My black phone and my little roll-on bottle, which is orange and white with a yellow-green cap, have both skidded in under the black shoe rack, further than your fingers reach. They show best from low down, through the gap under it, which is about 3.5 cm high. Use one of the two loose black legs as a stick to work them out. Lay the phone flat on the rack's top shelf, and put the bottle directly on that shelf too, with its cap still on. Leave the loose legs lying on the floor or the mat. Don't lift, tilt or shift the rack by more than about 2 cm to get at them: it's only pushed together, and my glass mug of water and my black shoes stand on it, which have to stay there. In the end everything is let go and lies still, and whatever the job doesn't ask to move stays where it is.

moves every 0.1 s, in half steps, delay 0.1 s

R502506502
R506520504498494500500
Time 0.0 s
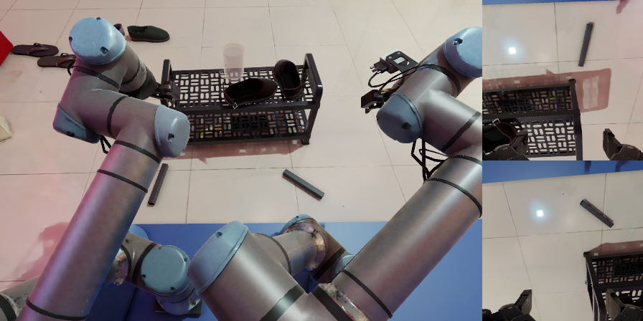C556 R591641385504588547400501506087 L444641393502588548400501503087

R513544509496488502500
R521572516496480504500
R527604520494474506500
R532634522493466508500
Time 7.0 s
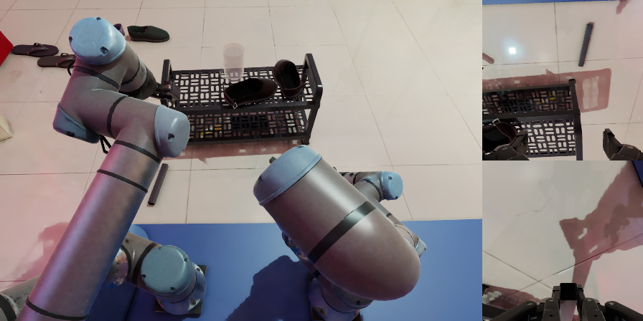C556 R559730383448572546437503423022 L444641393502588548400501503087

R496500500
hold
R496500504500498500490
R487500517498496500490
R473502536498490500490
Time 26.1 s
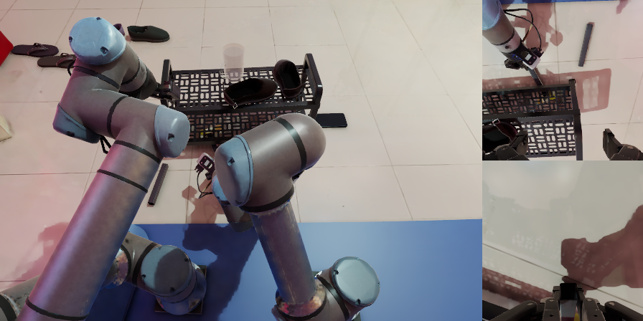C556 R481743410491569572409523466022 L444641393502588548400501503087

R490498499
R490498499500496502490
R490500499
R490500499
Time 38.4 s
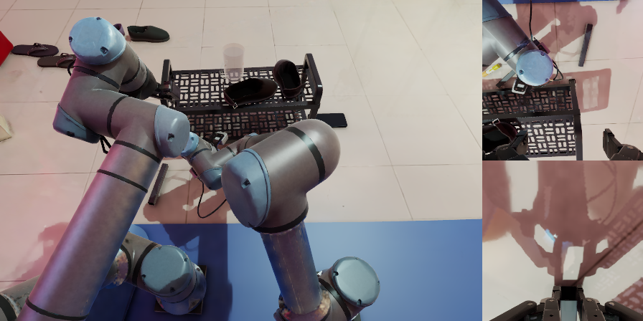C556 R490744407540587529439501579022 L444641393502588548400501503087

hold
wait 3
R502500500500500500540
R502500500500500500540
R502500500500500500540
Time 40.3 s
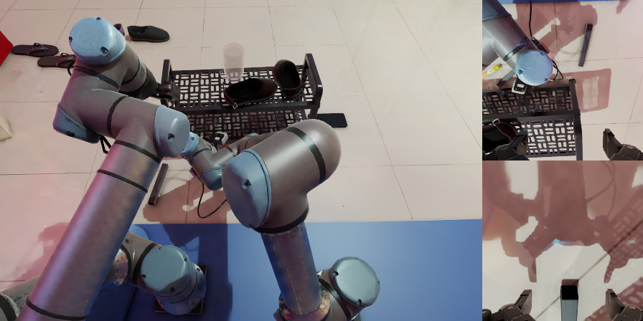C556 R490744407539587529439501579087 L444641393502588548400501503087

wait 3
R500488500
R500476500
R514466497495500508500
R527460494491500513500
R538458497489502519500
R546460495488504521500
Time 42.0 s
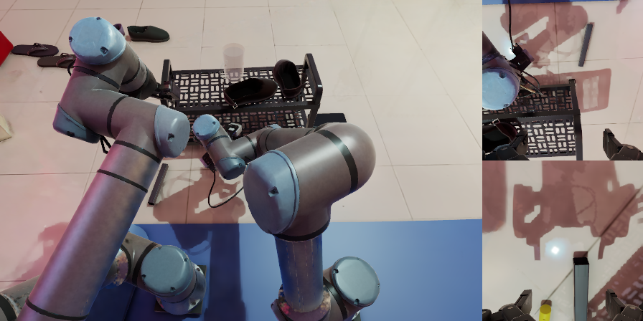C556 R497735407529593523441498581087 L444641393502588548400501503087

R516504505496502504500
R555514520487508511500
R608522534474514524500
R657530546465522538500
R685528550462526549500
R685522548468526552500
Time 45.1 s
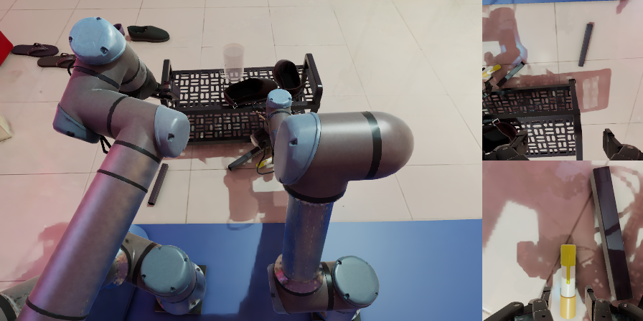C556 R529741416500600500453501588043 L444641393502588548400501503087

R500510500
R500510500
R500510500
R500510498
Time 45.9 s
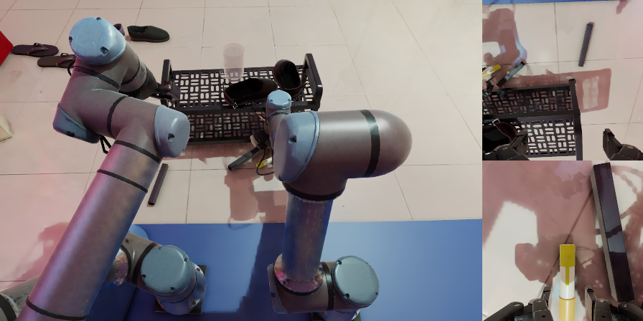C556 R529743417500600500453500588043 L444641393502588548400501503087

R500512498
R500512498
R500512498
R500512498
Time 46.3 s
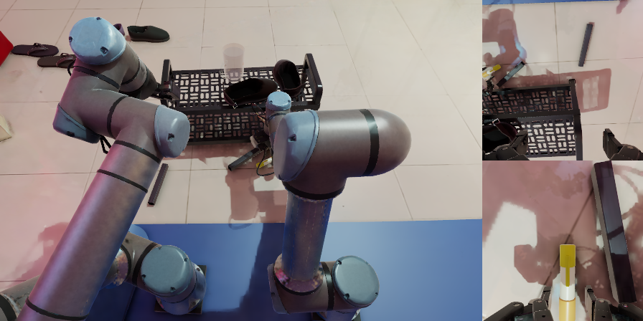C556 R529744417500600500453500588043 L444641393502588548400501503087

R500512498
R500510500
R500508500
R500506500
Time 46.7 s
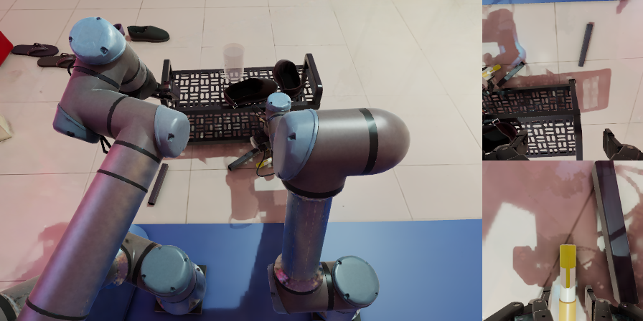C556 R529745417500600500453500588043 L444641393502588548400501503087

R500504498
hold
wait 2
R500502500500500500460
R500500500500500500460
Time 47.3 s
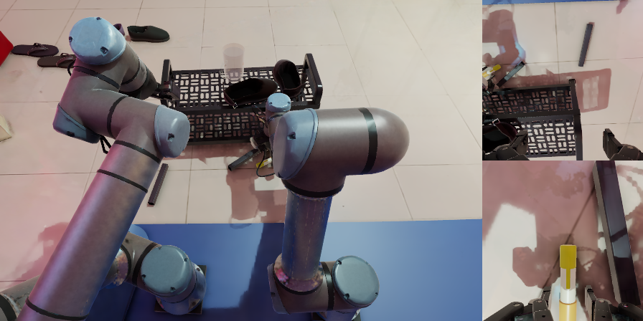C556 R529746417500600499453501588043 L444641393502588548400501503087

R500500500500500500460
hold
R500500500500500500468
R500500500500500500478
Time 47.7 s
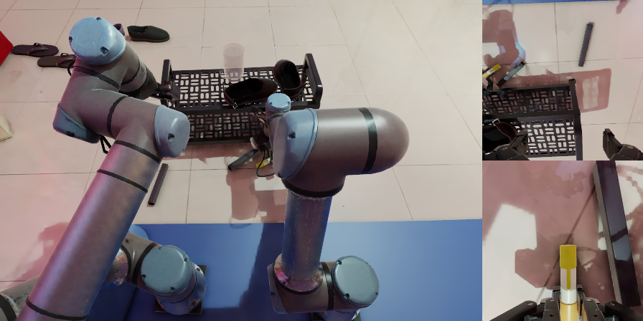C556 R529746417500600499453501588021 L444641393502588548400501503087

R500500500500500500479
R500500500500500500479
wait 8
R500488500
R500476500
R497456480500490500490
R493438461502478500490
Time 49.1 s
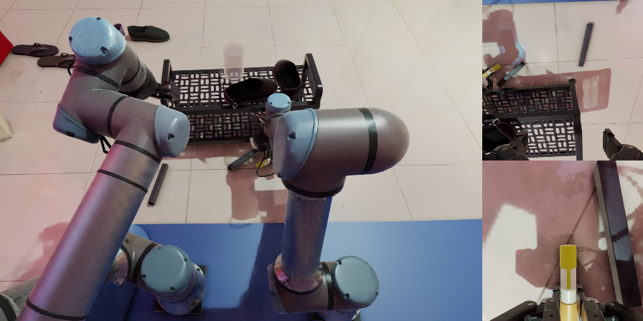C556 R529745416500600499452501588021 L444641393502588548400501503087

R484416441502462500490
R475404424500450500490
R467394425500440498490
R461390431500436498490
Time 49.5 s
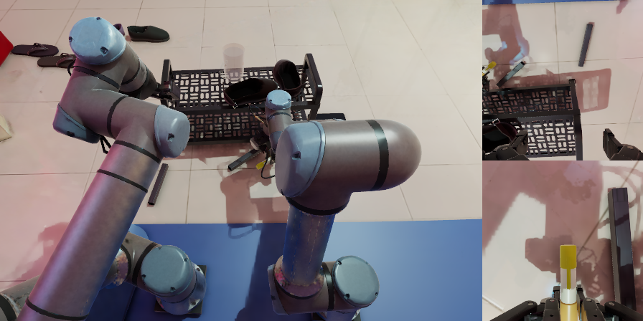C556 R527735409500600499439501579021 L444641393502588548400501503087

R454390444500432498490
R451392454502432498490
R446394468502430498490
R441396478502430498490
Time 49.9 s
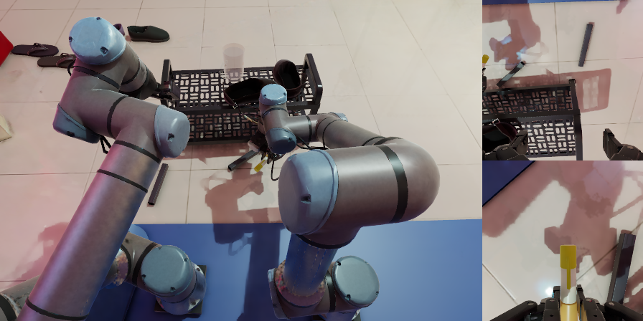C556 R521722402501600500419501559021 L444641393502588548400501503087

R439398489504430496490
R436400495504430496490
R433402505504430496490
R431402509504430498490
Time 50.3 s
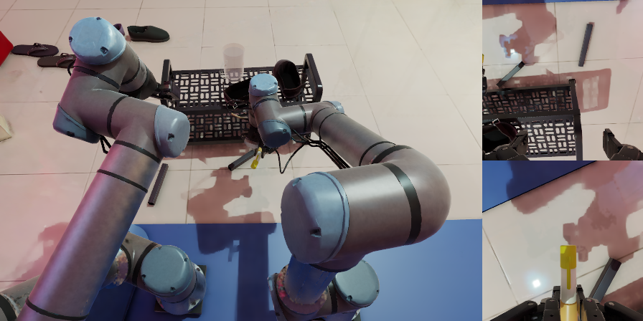C556 R515712401502600501407502536021 L444641393502588548400501503087

R431404517504430498490
R428404521504432498490
R426406527504432498490
R426408529504432498490
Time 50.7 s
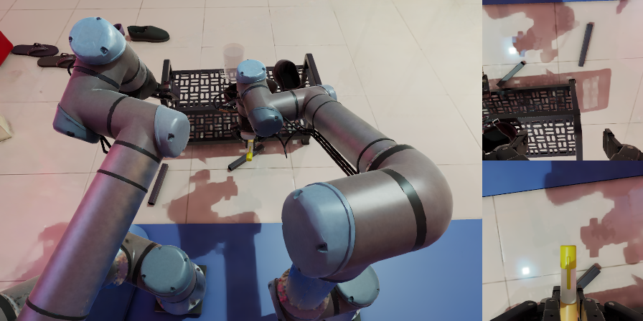C556 R507700403502600504400502508021 L444641393502588548400501503087

R423412534504430498490
R423414536504430500490
R421414540504430500490
R421416544504430500490
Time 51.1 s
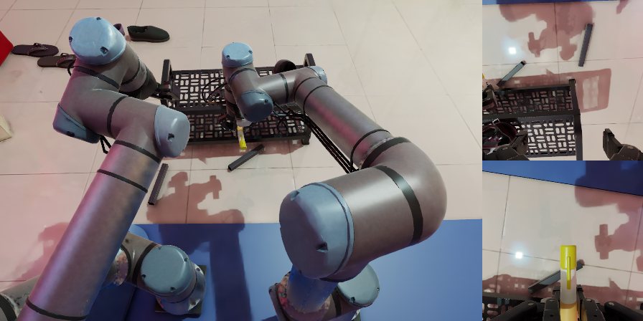C556 R497689407501600506403503476021 L444641393502588548400501503087

R418416546504430500490
R418416550504430500490
R416418552504430500490
R416418554504430502490
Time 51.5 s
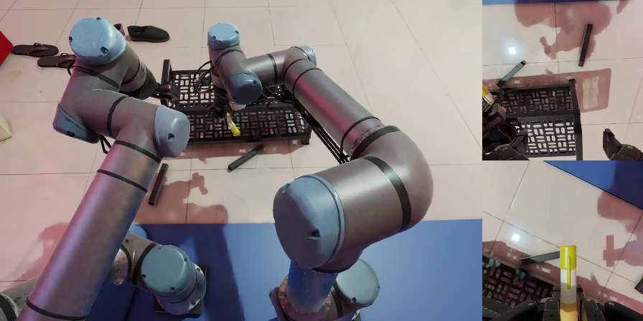C556 R487679413499600508414503449021 L444641393502588548400501503087

R416418558504430502490
R413420560504430502490
R415422560504432502490
R415422562504432502490
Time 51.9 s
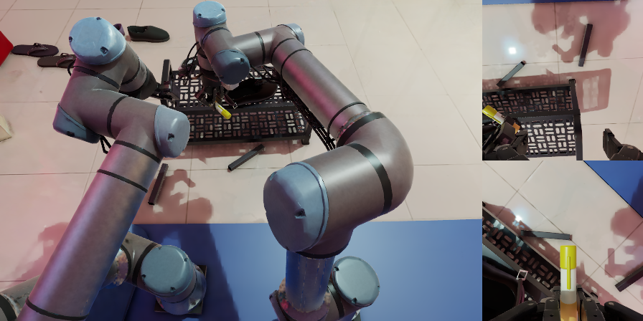C556 R478670419496600508430503429021 L444641393502588548400501503087

R424430557504438502490
R430438551502446502490
R447452540502458502490
R460464529502468502490
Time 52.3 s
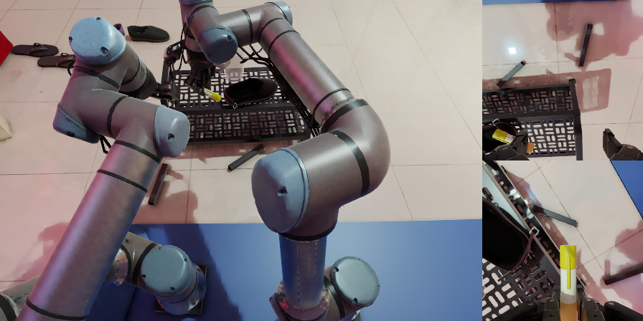C556 R468661427493599508453504412021 L444641393502588548400501503087

R475478518500480502490
R483486511500488500490
R492492505500494500490
R496496504
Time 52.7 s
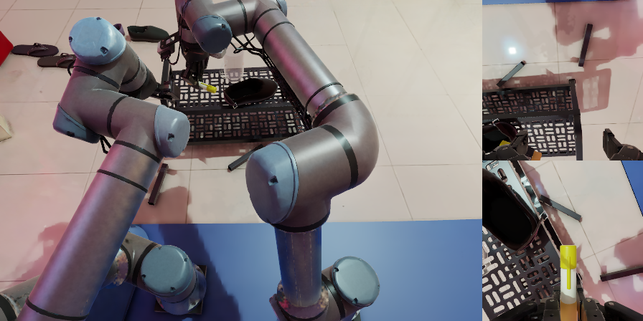C556 R465659429492599508460504408021 L444641393502588548400501503087

R498498502
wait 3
R497504510500496500490
R491518539498486496490
R484542579498472494490
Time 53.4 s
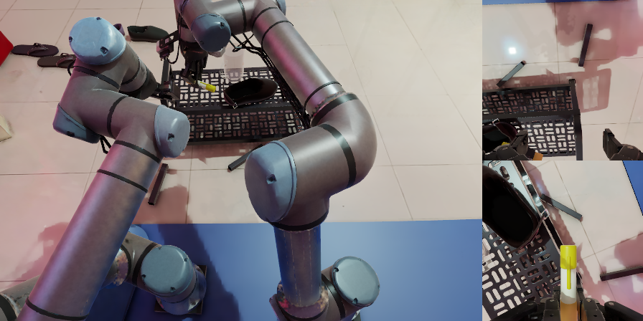C556 R464659430492599508462504408021 L444641393502588548400501503087

R477572619497458490490
R477602651495446488490
R478626665493438485490
R482640661491436485490
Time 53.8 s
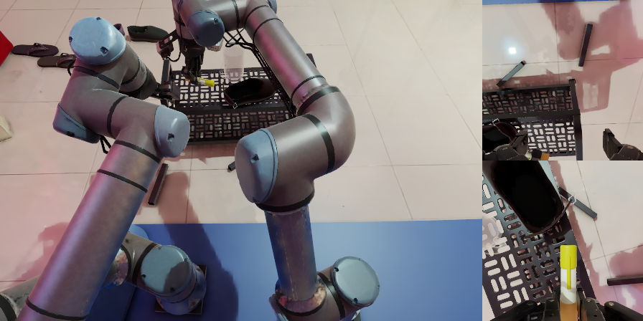C556 R462666442494600505476504403021 L444641393502588548400501503087

R488636641491440487490
R492614608493452489490
R497580572494468494490
R499550542496482496490
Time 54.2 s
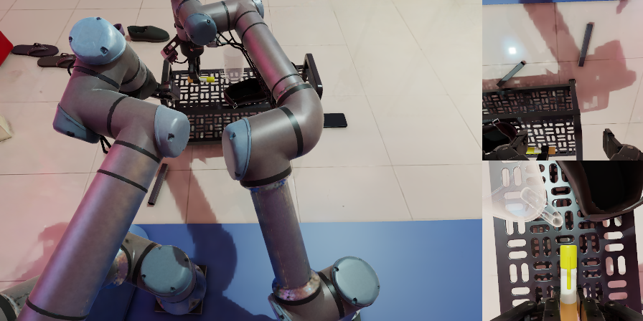C556 R460682460499600501503501400021 L444641393502588548400501503087

R500526522498490498490
R503514510
R504506506
R504504502
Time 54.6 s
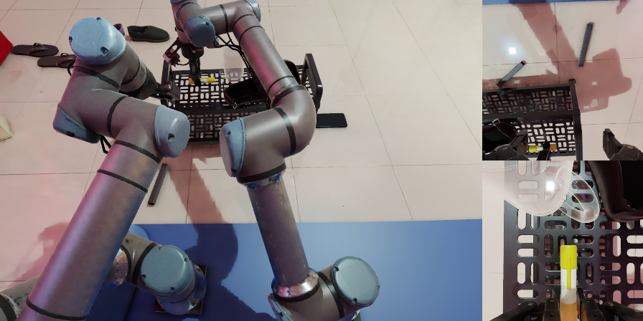C556 R459686463500600500507500400021 L444641393502588548400501503087

hold
hold
hold
hold
hold
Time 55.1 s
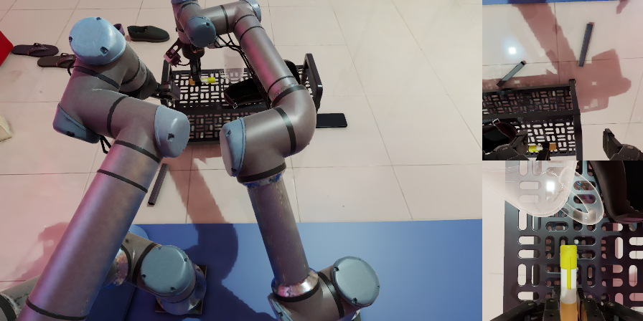C556 R460686463500600500508500400021 L444641393502588548400501503087

hold
R498496500
R498494500
R498494500
R498494500500500500540
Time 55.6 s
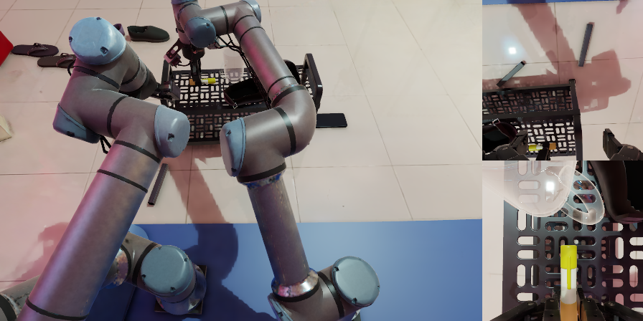C556 R460686463500600500507500400021 L444641393502588548400501503087

R500496500500500500540
R500486500500500500540
R500478500500500500540
R501460486502498504540
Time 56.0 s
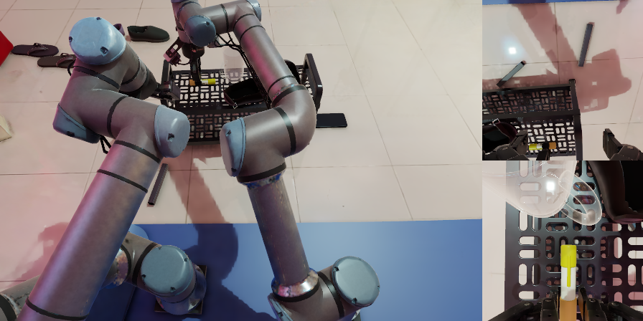C556 R460684463500600500507500400041 L444641393502588548400501503087

R502446474501494510540
R515422455503488512532
R528398440503482514526
R543386429503478512522
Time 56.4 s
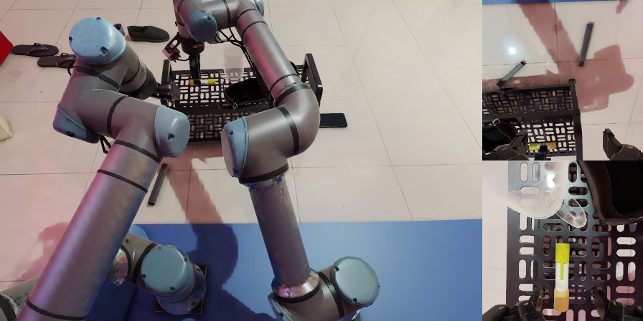C556 R461677460497600501510501401077 L444641393502588548400501503087

R554380420503474512510
R560382420503472510500
R562386420501472508500
R557400430502476506500
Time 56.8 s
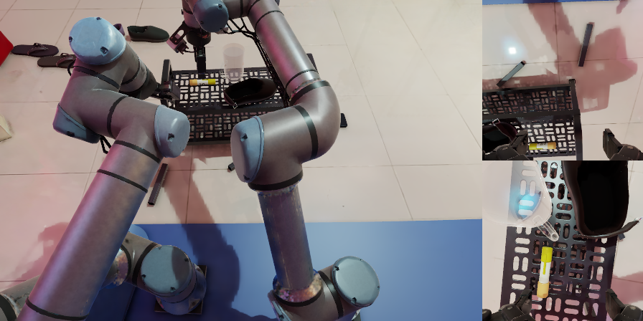C556 R467662450492600502521504402087 L444641393502588548400501503087

R551414438500478504500
R540436453500484502500
R531454464500488502500
R520472477500492500500
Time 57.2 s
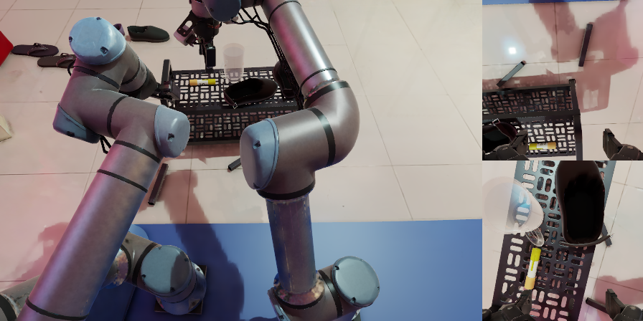C556 R472653444490599501528504404087 L444641393502588548400501503087

R513486487
R509494493
R504500496
R504502498
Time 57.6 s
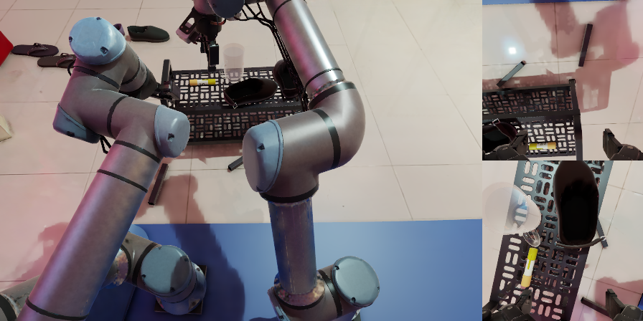C556 R474649442490599501531505405087 L444641393502588548400501503087

R502502500
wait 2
R519506509
R572516535500504498500
R651530567500506496500
R744544596500512494500
R717538582500510494500
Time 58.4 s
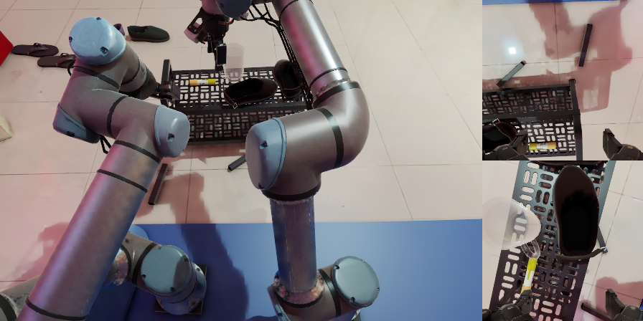C556 R482652445491600501530504405087 L444641393502588548400501503087

R785550585501512492500
R718536560500510494500
R787550555501512492500
R722538538500510494500
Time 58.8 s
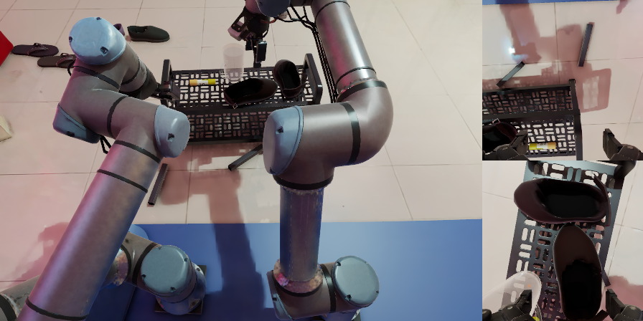C556 R512657456494600501526503403087 L444641393502588548400501503087

R793550527498512494500
R726540514498510494500
R785550499496512494500
R717540494498510496500
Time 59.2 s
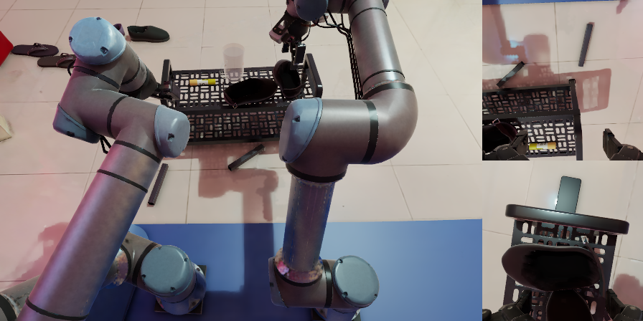C556 R543662460496600501521502402087 L444641393502588548400501503087

R761548475496512494500
R696536476498508496500
R722542460496510496500
R714540451496510496500
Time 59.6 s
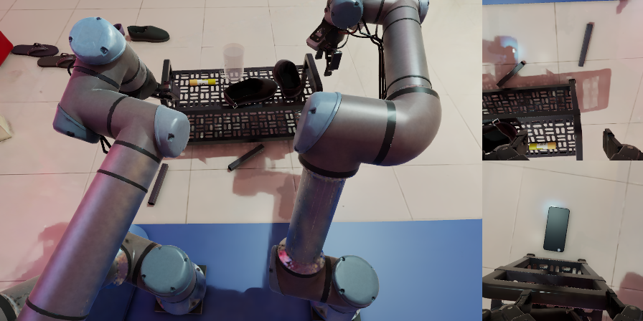C556 R575668457499600500517500401087 L444641393502588548400501503087

R684536451496508496500
R633526464498506498500
R582514476
R543508487
